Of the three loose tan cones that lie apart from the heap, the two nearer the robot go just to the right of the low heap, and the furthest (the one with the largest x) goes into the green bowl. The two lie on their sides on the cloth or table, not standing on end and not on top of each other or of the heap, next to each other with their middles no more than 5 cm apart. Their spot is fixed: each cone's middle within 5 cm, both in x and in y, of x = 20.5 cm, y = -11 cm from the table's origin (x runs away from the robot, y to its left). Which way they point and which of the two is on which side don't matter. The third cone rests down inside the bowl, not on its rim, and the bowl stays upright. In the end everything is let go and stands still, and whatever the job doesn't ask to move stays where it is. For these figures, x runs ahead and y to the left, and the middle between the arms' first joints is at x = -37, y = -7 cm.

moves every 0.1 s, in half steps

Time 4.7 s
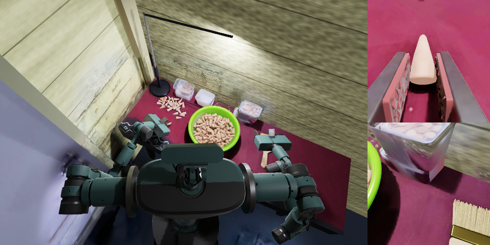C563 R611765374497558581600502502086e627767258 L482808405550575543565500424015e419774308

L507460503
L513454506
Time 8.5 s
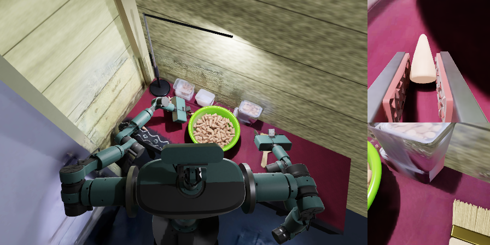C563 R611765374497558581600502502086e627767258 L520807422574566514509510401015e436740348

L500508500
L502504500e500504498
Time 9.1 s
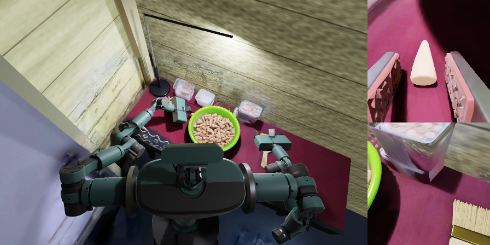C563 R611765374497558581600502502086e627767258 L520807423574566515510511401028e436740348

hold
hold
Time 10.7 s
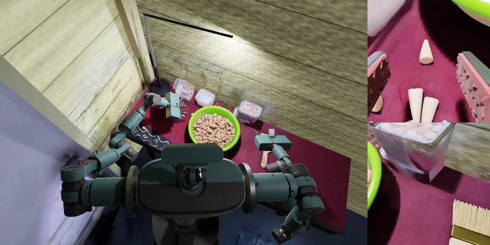C563 R611765374497558581600502502086e627767258 L509794420572568511505512401042e426748345

L406528475503524522500e468506501
L382528468504530526500e460508500
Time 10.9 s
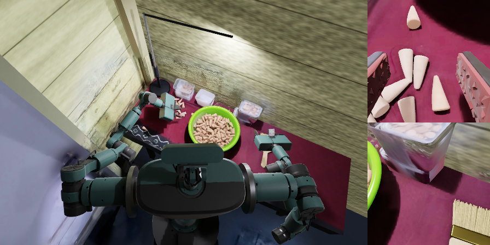C563 R611765374497558581600502502086e627767258 L498797417567574505493513401042e423748345

L363526461502536526500e456506500
L350520455500538526500e453504499
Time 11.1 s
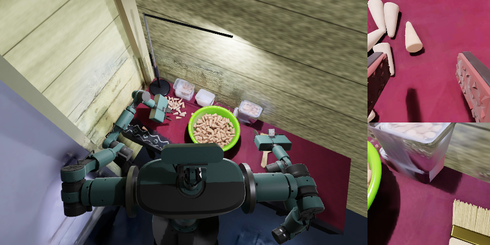C563 R611765374497558581600502502086e627767258 L483800413559581497478512403042e418749345

L348510451497538525500e453504499
L353502448495538521500e455502498
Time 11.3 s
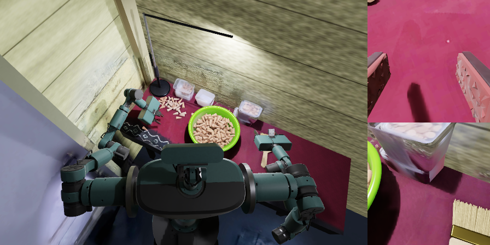C563 R611765374497558581600502502086e627767258 L471801408553584490466510406042e415749345

L366494450494534517500e457502498
L387490456494526515500e463502497
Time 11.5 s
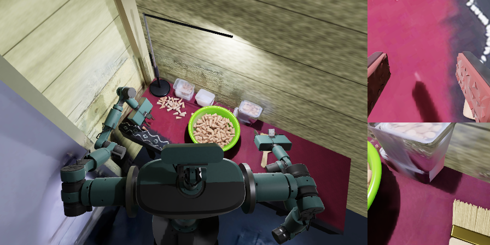C563 R611765374497558581600502502086e627767258 L456801403545587482453506412042e410749345

L414490466495520511500e473500496
L449492479497512505500e486500498
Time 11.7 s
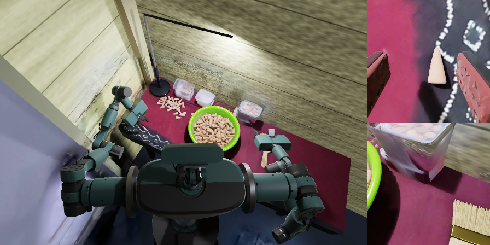C563 R611765374497558581600502502086e627767258 L446800399539589476446502416042e407749345

L481498493e494500499
hold
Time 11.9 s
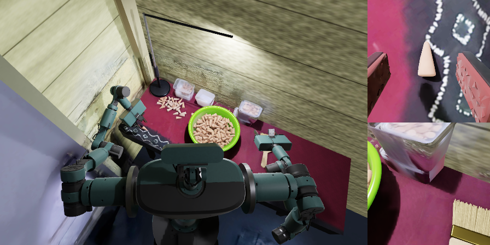C563 R611765374497558581600502502086e627767258 L444799398539589476445501416042e406749345

hold
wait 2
L498508500
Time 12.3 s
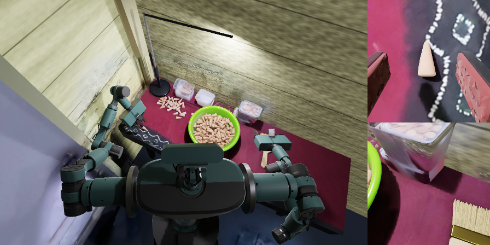C563 R611765374497558581600502502086e627767258 L444800398539589476445501416042e406749344

L496518499
L498522498
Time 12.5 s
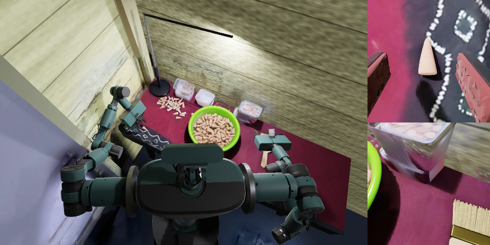C563 R611765374497558581600502502086e627767258 L444801399539589476445501416042e406749344

L498522498
L498520500
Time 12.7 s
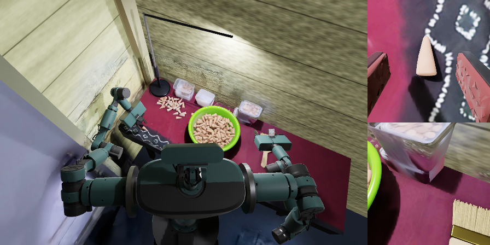C563 R611765374497558581600502502086e627767258 L444803398539589476445501416042e406750344

L498522500
L500522498
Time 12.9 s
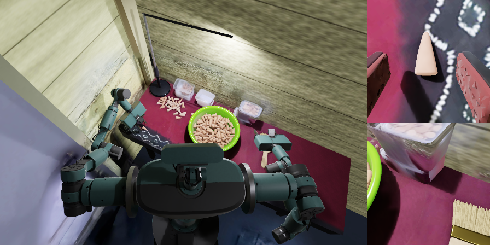C563 R611765374497558581600502502086e627767258 L444806398539589476445501416042e406750344

L500522498
L500516500
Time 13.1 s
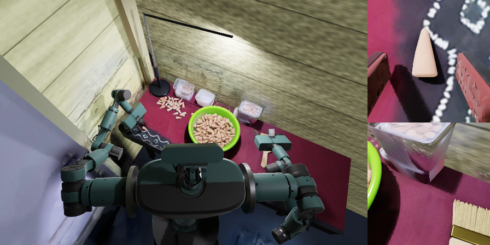C563 R611765374497558581600502502086e627767258 L444808398539589476445501416042e406750343

L500512500
L500506500500500502466
